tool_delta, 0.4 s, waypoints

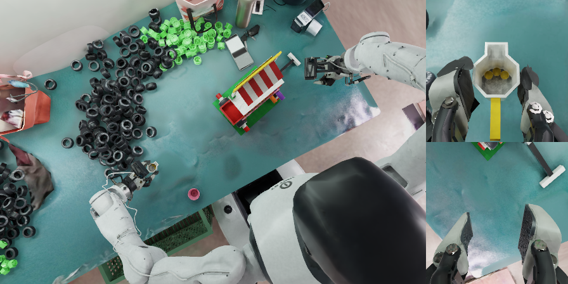R 380 1006 289, -34 94 1, 2 0 100, 50. L -267 1199 -62, 58 61 54, 68 1 -74, 43. Camera 1265, 0 100 4, 100 0 0

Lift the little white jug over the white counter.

R500500500500500500501 L518517512466482532457
